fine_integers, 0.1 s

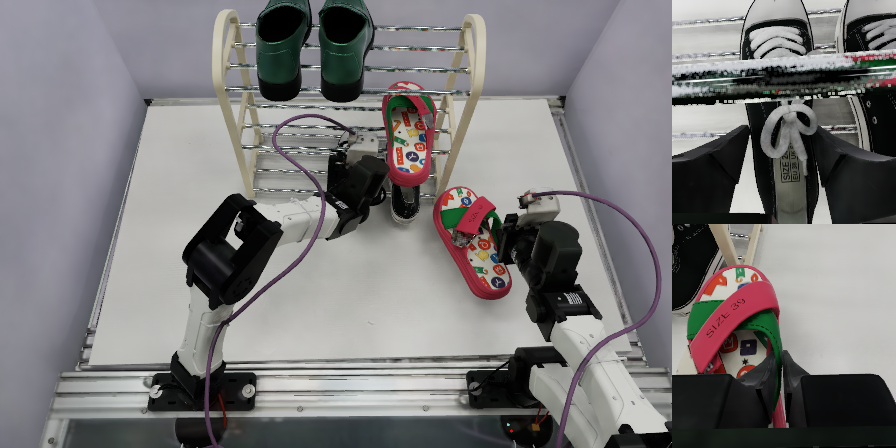R 284 -286 135, 92 8 -38, 9 -100 0, 7. L 442 6 86, 89 -5 -46, -7 -100 -4, 60. Camera -169 48 948, 50 0 -87, -1 -100 0
28428,-28584,13457,-25636,-1198,-17241,738,44225,628,8592,26760,-1327,16333,6046

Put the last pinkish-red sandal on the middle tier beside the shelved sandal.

28445,-28583,13487,-25622,-1186,-17256,0,44225,628,8592,26760,-1327,16333,2607
